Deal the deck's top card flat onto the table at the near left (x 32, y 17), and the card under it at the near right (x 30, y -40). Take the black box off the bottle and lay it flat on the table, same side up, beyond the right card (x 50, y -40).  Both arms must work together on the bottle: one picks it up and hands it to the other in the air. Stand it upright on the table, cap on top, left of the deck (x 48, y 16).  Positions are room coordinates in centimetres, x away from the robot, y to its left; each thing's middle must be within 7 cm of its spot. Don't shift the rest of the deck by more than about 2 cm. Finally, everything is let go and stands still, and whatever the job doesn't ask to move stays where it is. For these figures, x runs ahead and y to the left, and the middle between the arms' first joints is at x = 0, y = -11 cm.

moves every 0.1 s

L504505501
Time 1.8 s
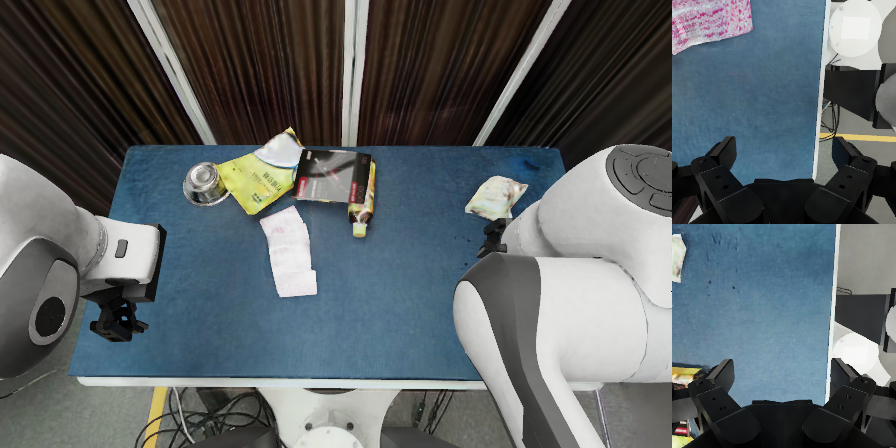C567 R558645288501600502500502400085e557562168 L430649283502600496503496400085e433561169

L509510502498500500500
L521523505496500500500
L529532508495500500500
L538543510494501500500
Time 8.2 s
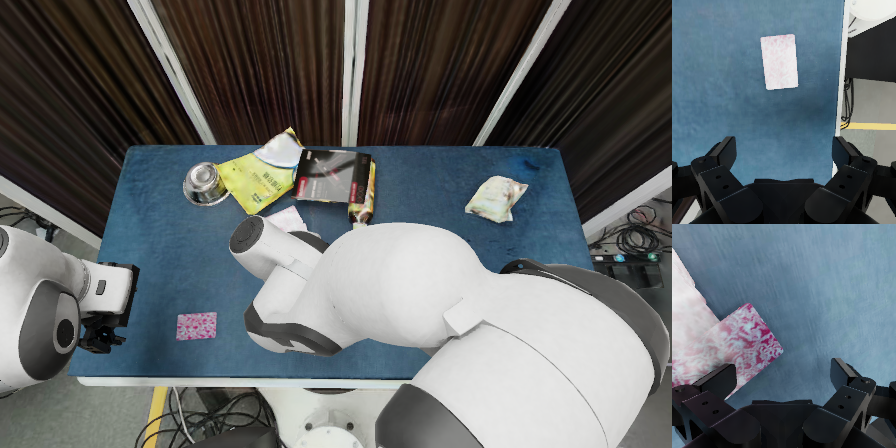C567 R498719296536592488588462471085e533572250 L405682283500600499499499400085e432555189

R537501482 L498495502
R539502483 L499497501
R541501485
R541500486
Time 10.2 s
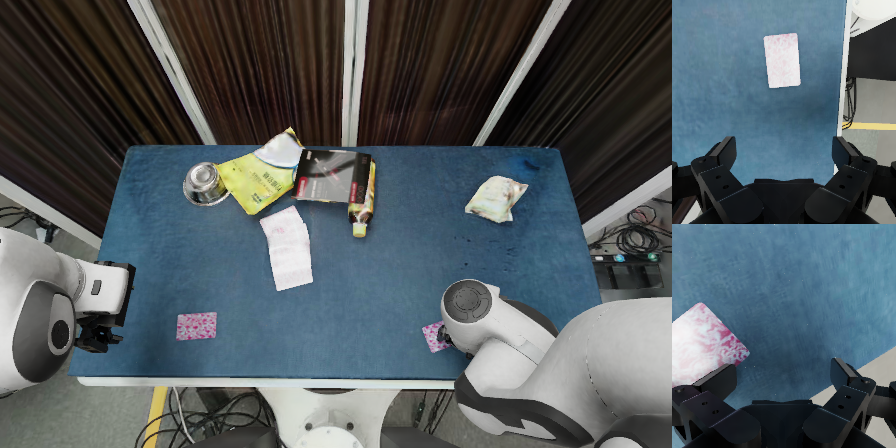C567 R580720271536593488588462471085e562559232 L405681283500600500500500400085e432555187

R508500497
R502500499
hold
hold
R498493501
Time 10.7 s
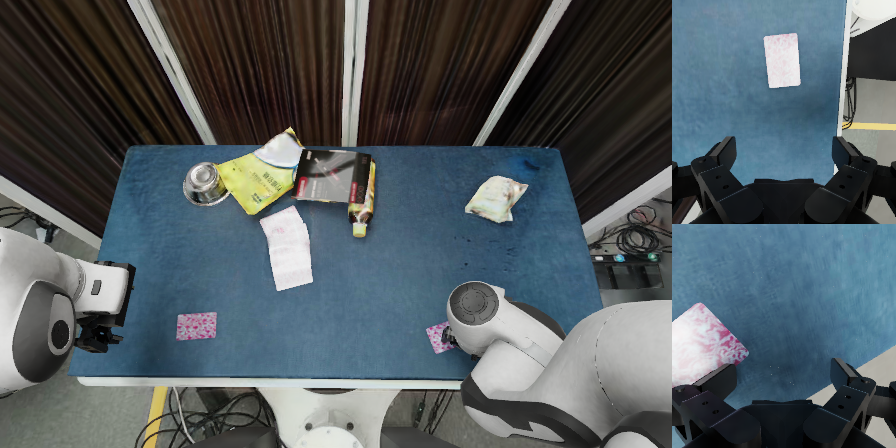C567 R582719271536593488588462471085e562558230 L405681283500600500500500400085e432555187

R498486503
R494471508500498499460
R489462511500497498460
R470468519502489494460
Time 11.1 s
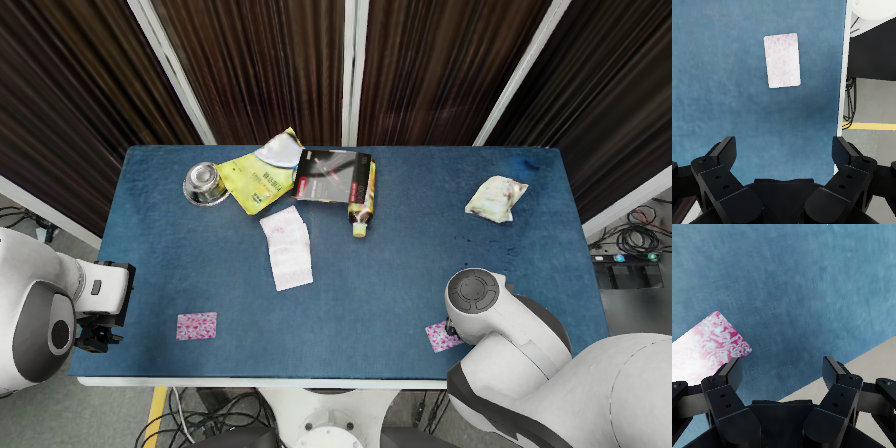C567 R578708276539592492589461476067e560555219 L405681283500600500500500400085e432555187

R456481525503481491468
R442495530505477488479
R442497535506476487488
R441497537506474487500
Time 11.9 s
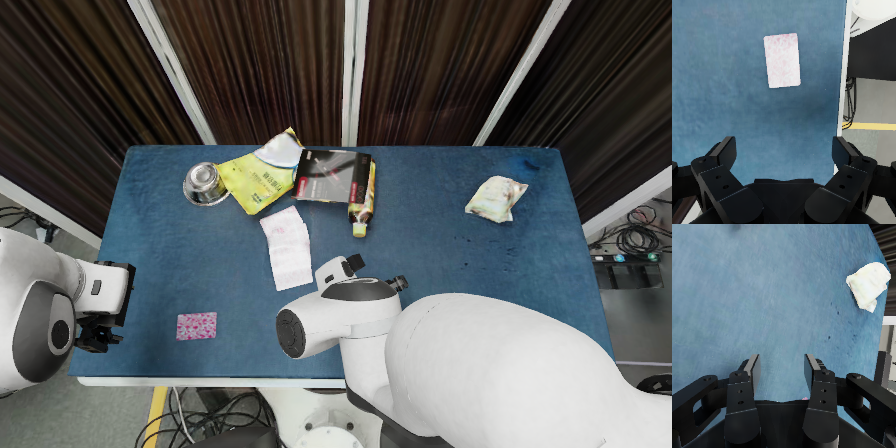C567 R530702303556571542566431529040e542560231 L405681283500600500500500400085e432555187

R440498536506474487500
R441497537506474487500
R440497537506474487500
R447499542507473487500
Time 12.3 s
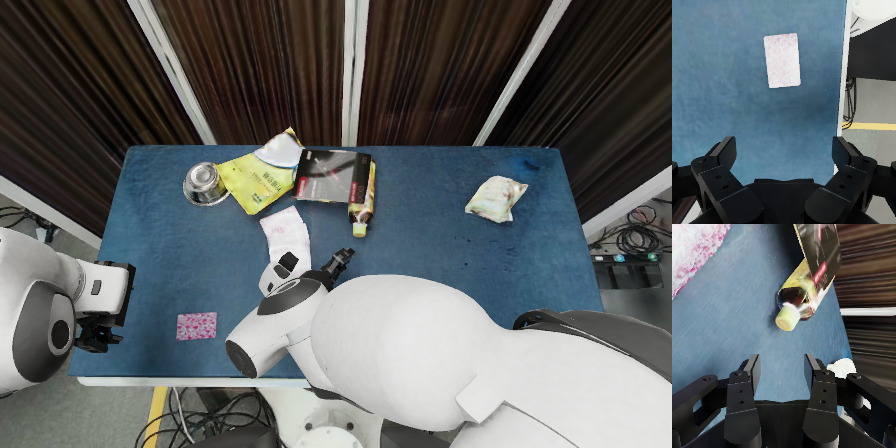C567 R504700318546556568537418543040e532567240 L405681283500600500500500400085e432555187

R455501548508472487500
R477507553509473488500
R492510553509476490500
R503508538507483494500
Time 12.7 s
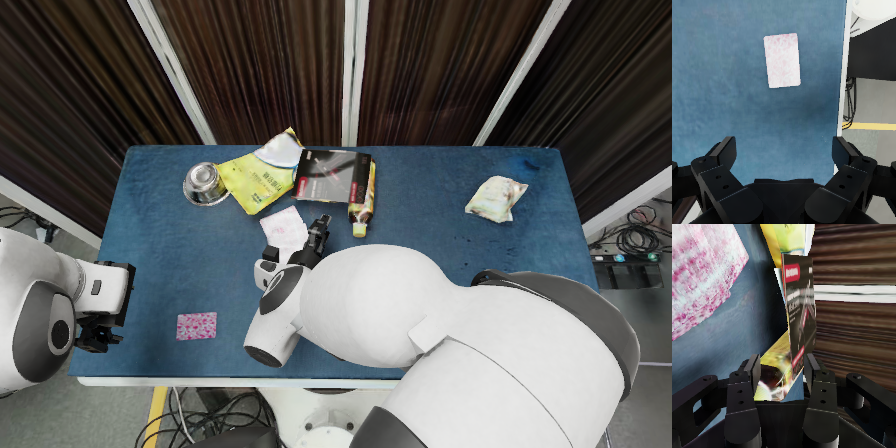C567 R496702339526540588507409540040e528574249 L405681283500600500500500400085e432555187

R502506524504489497500
R499501508502495499500
R499500503
hold
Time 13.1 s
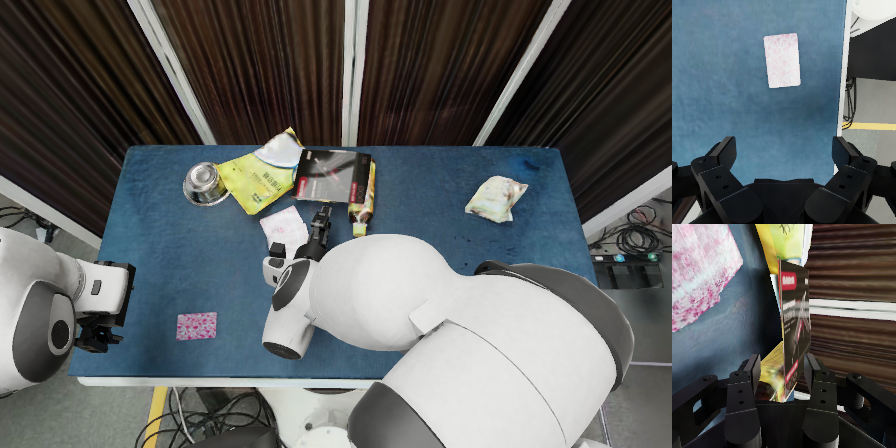C567 R496703343520537590503407538040e528575251 L405681283500600500500500400085e432555187

hold
hold
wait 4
R501504505
R502506511
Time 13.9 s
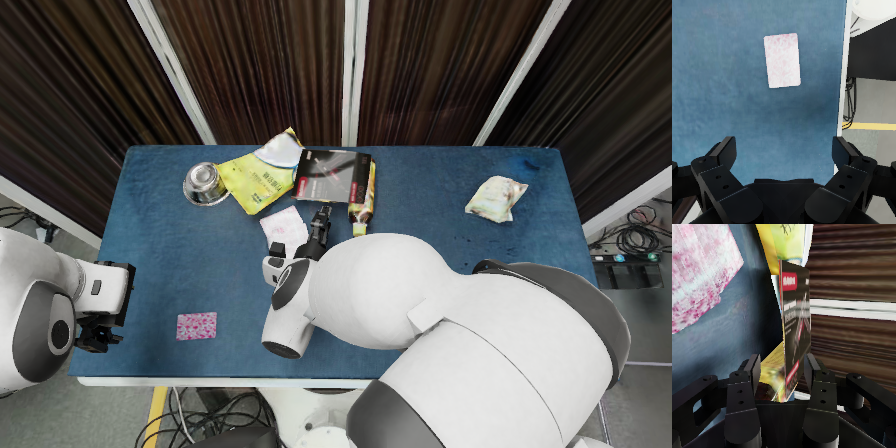C567 R496703344521537590503407538040e528576253 L405681283500600500500500400085e432555187

R503510521500501500500
R503512527
R502510526
R502506523
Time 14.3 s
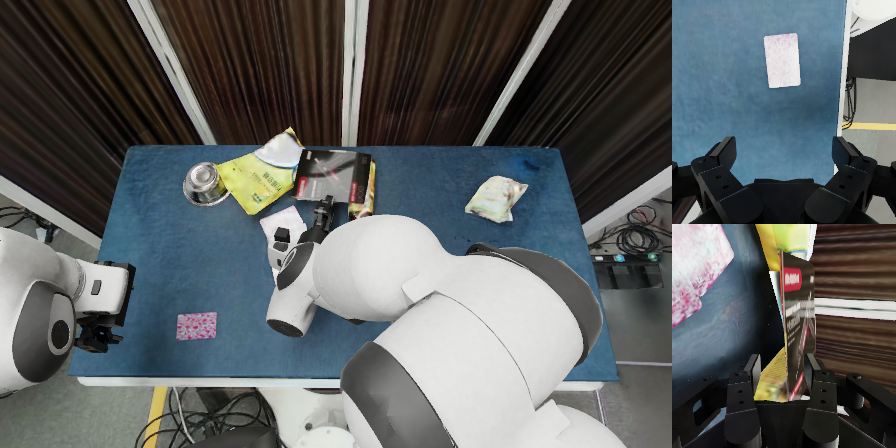C567 R498708353522537590503407537040e528582258 L405681283500600500500500400085e432555187

R502501517499500500460
R502501515499500500460
R501502508500500500464
R500501502500499500474
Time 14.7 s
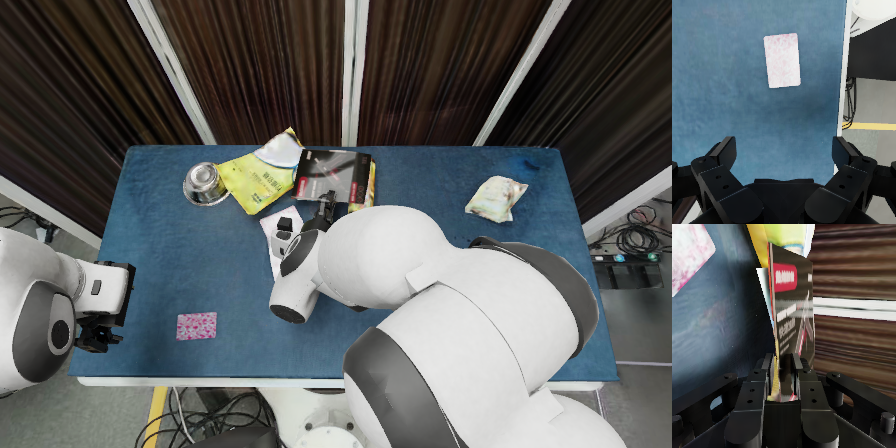C567 R499708359523537590503407537014e528583260 L405681283500600500500500400085e432555187

R499494498500499500484
R499490496499500501490
R499477492499500501490
R499467489498500500491
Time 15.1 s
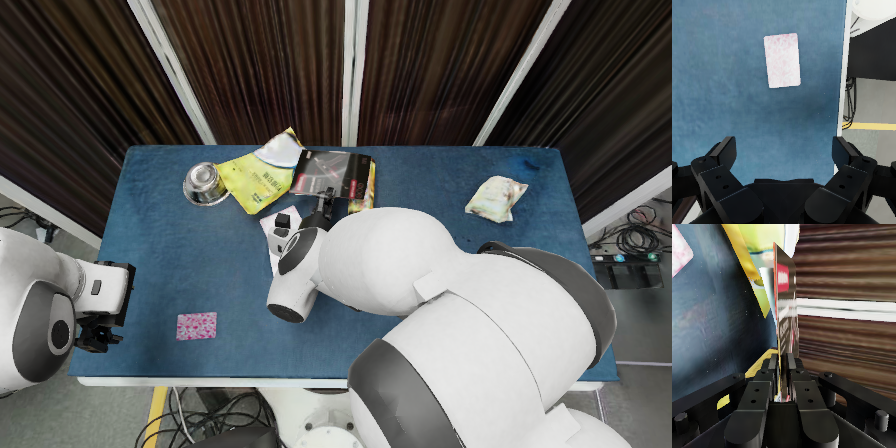C567 R498700358522536591503407536006e530579256 L405681283500600500500500400085e432555187

R500460487498500500493
R500461488498500500495
R500472493
R500482496
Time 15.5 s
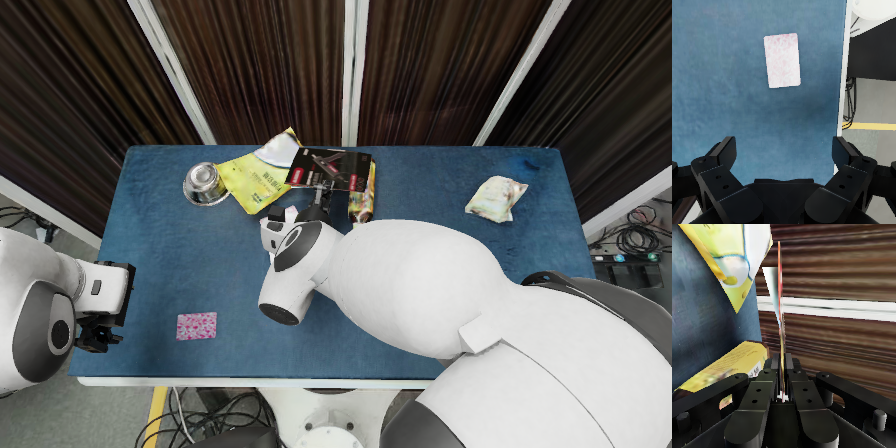C567 R497686355522537590503407538004e534570247 L405681283500600500500500400085e432555187

R501494498
R501498499
hold
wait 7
R508500495500502500497
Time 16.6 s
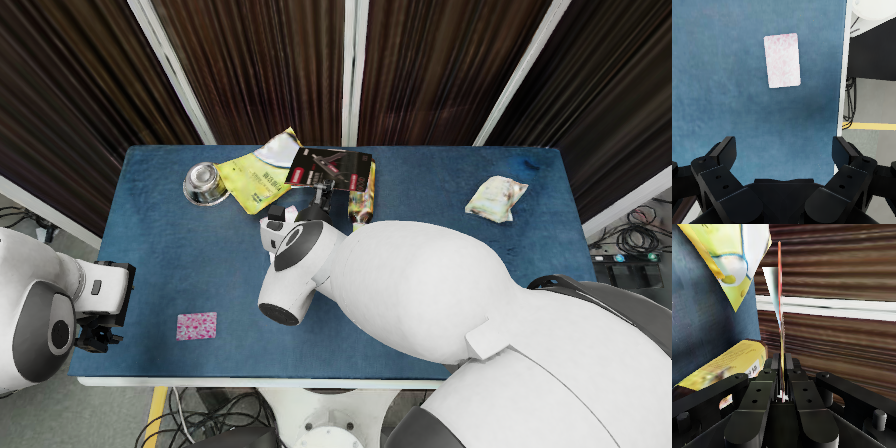C567 R498686354523538590503408538004e534569246 L405681283500600500500500400085e432555187

R515499491500504501497
R533499480501510501497
R545498473501514501497
R558499464501517500497
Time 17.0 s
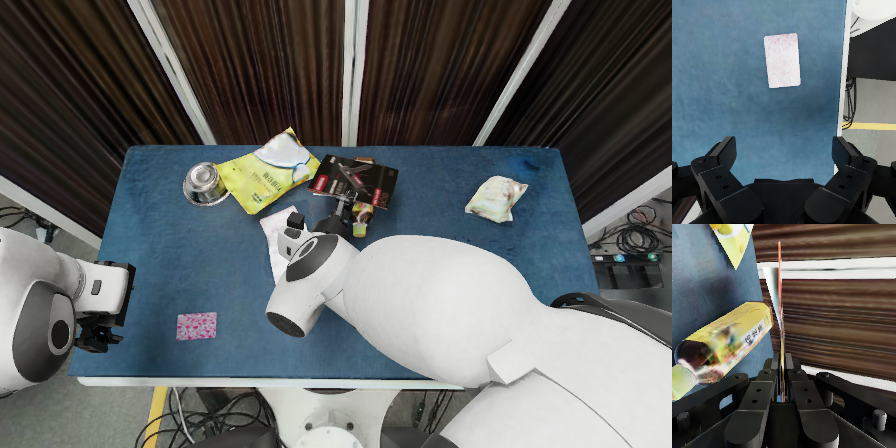C567 R513686345536538585510408537004e537566242 L405681283500600500500500400085e432555187

R561498462501518501497
R564498462501519501497
R562499462501519501497
R562500462502519501497
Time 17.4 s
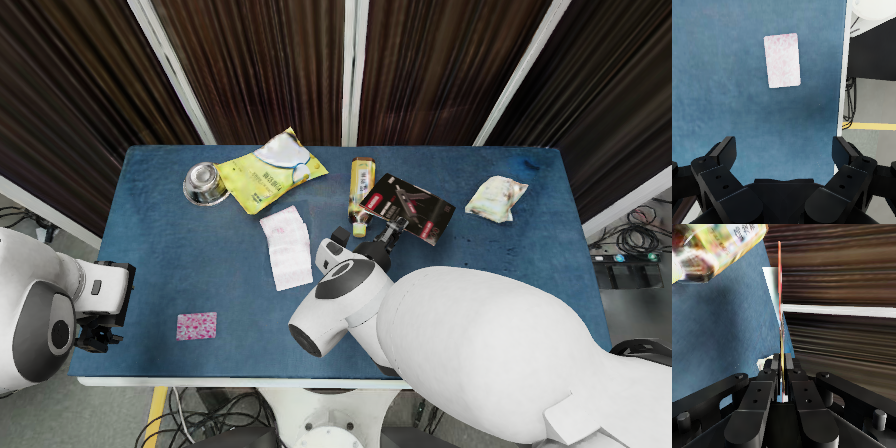C567 R539685329557538573521407531004e542561235 L405681283500600500500500400085e432555187

R562501462502519501497
R552512468501515501497
R542522475501512501497
R522537487501507501497
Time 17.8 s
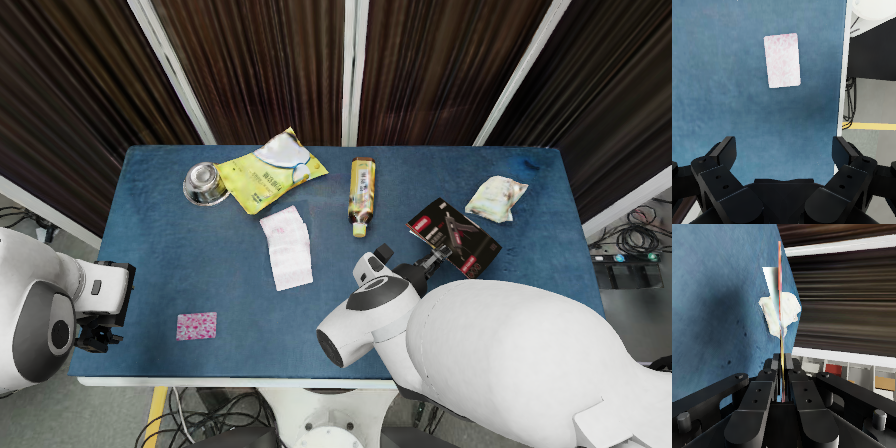C567 R559692316571538560529408525004e544561235 L405681283500600500500500400085e432555187

R508546497
R497538504
R499526504
R499516503
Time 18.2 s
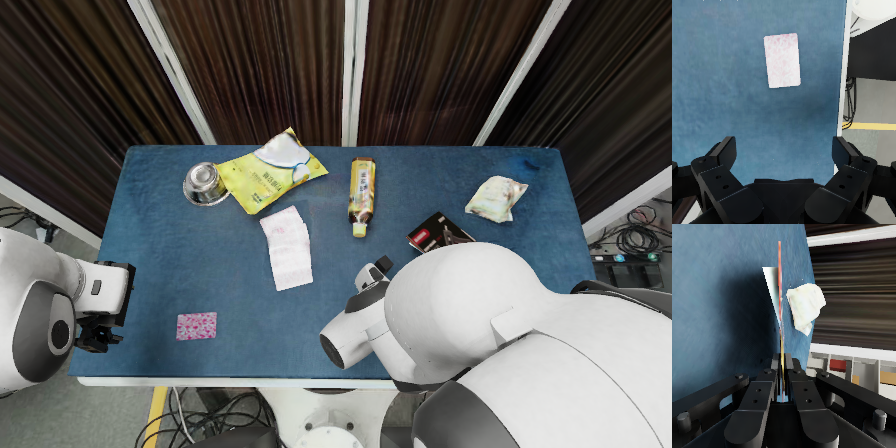C567 R560706316571538559529408525004e539569248 L405681283500600500500500400085e432555187

R499516502
R500516502501499499537
R500514502501499499537
R500508502500500500534
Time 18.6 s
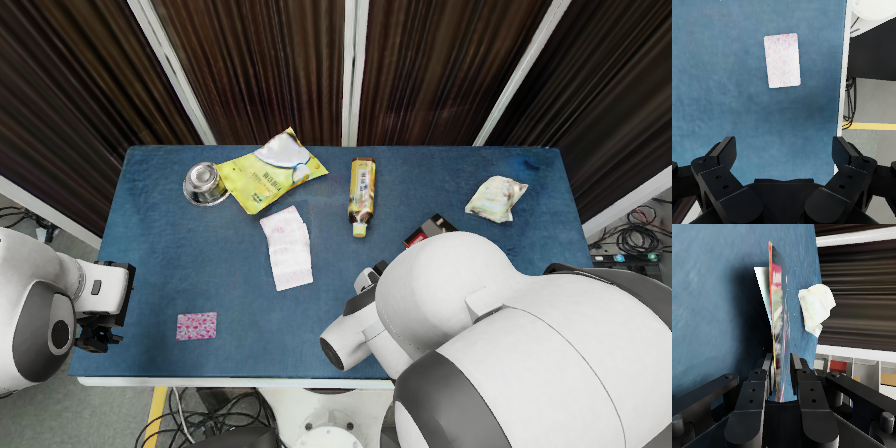C567 R560711316571538559529407525020e537573252 L405681283500600500500500400085e432555187

R500502503500500500524
R500499503501500500515
R500500501501500500506
hold
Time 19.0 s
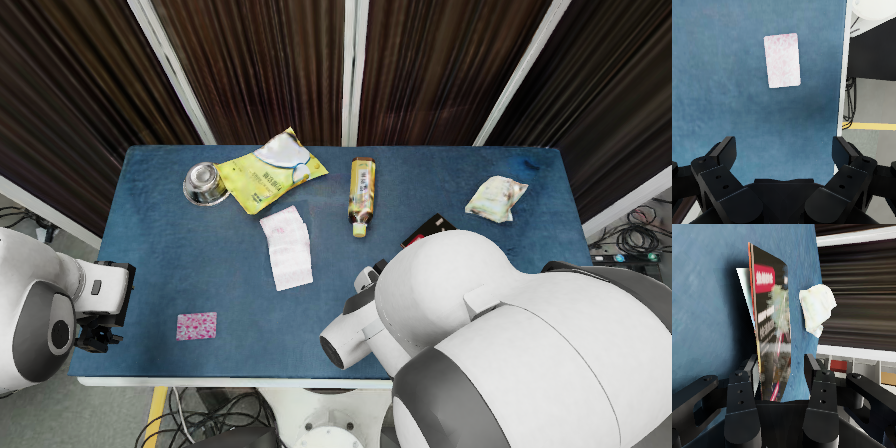C567 R560711316571538559529407524040e537573253 L405681283500600500500500400085e432555187

hold
R494500496
R488499491
R477497481500500501500
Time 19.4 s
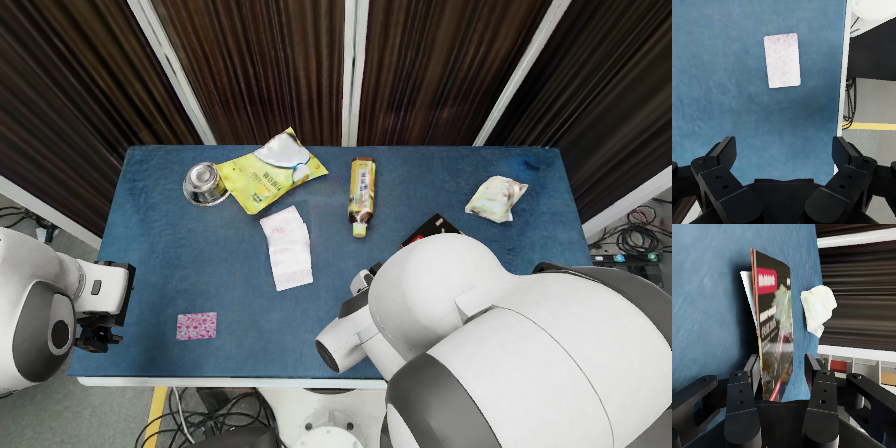C567 R557712314571538559529407524040e536572251 L405681283500600500500500400085e432555187

R470494476
R474478487499500507500
R481465500498500512500
R487455519496502520540
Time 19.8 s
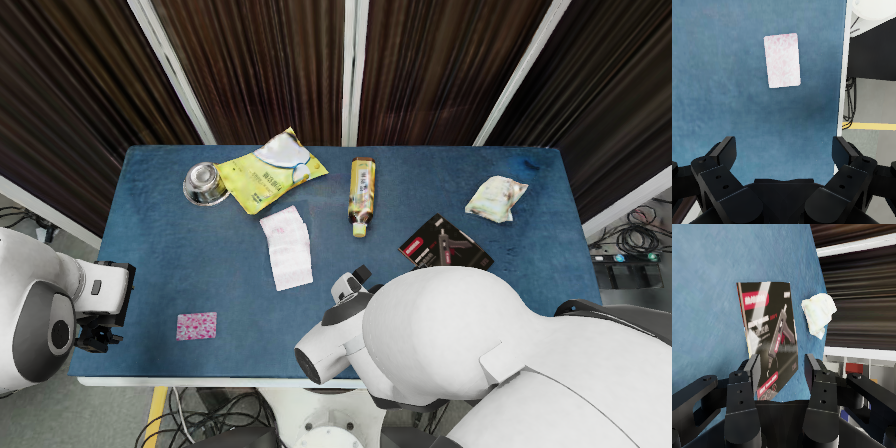C567 R546702311566548559541412525042e538565241 L405681283500600500500500400085e432555187

R485455526495504524540
R475475539494508528540
R472492547494512530531
R470508553493515530522
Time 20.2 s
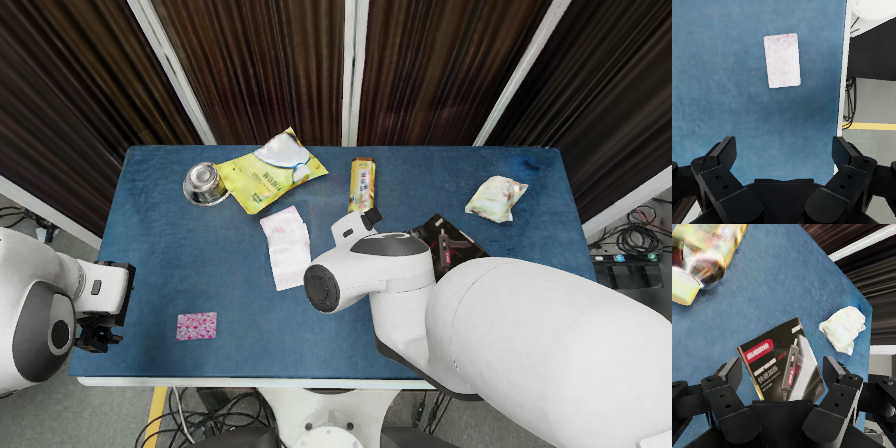C567 R536693327547575547576439521076e548559232 L405681283500600500500500400085e432555187

R470510554493515529513
R468507554493515529500
R468507554493515530500
R470507549493513528500
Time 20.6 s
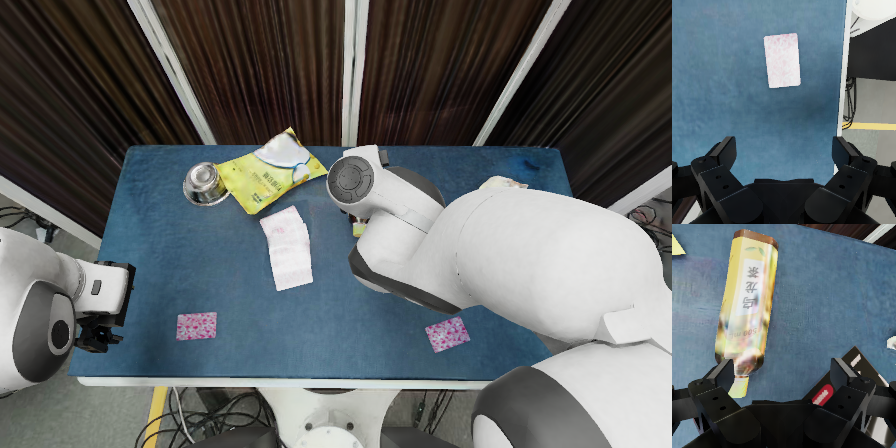C567 R524696350519593532598478504085e549567247 L405681283500600500500500400085e432555187

R474506544494512525500
R481504528496508516500
R487502519497504510500
R494500506499502504500
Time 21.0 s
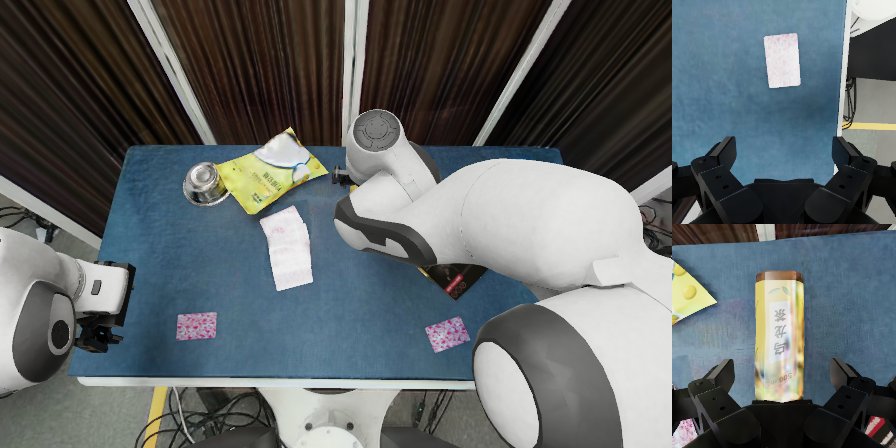C567 R518698361502596526600499494085e553573256 L405681283500600500500500400085e432555187

R498499502
hold
hold
hold
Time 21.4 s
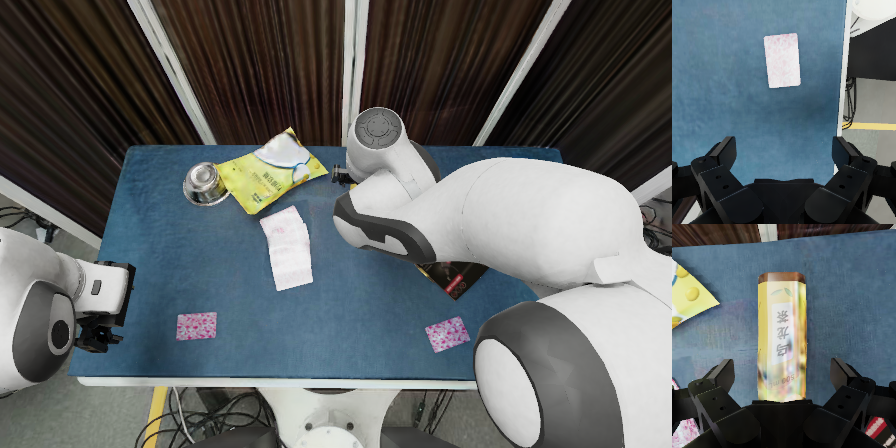C567 R517697361502597526600500494085e553573257 L405681283500600500500500400085e432555187

hold
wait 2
R500506504
R500513507
R499525512500501500500
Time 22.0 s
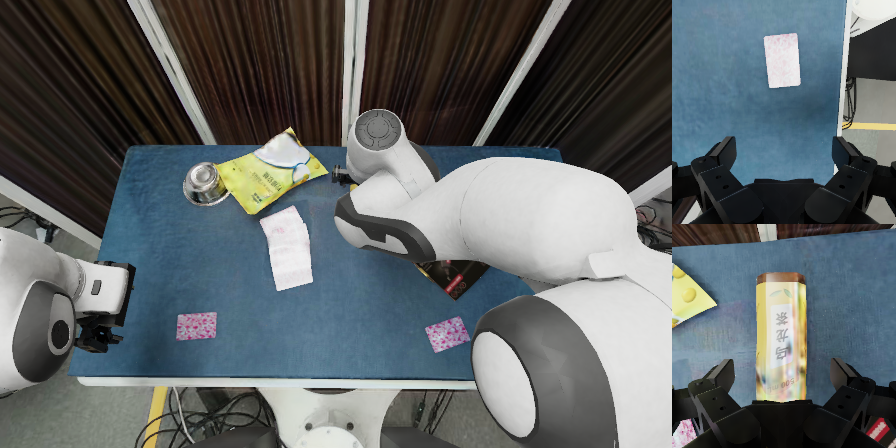C567 R518701362502597526600500494085e553575259 L405681283500600500500500400085e432555187

R499532514
R499533511
R500531508
R500524505500500500460
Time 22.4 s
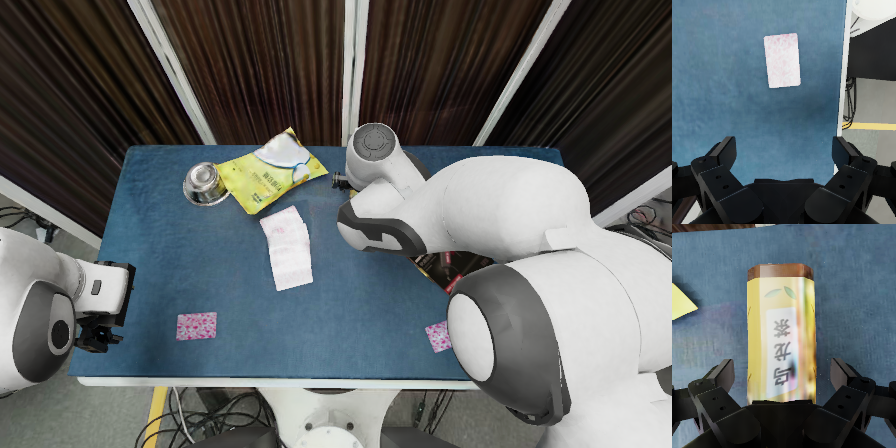C567 R518713365502597526600500493083e551583266 L405681283500600500500500400085e432555187

R499519505500500500460
R499509504500500500460
R499503502500500500460
R500500501500500500460
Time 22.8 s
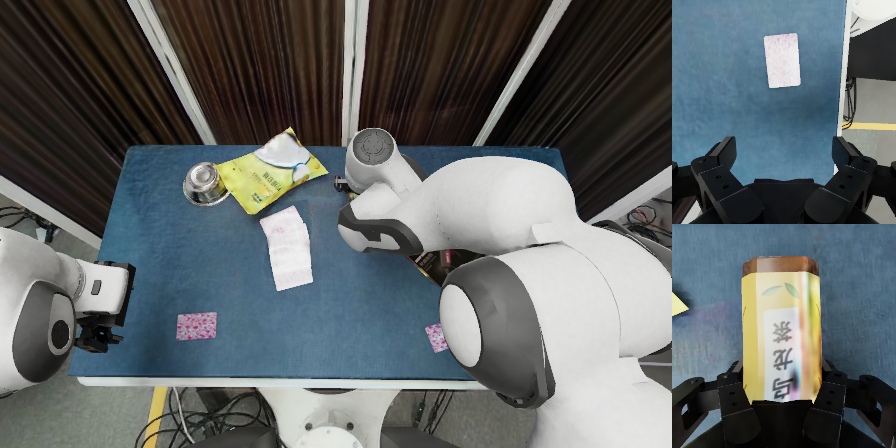C567 R517717366502597526600500493054e551585268 L405681283500600500500500400085e432555187

R500500501500500500460
R500500501500500500460
R499493500500500500460
R499486499
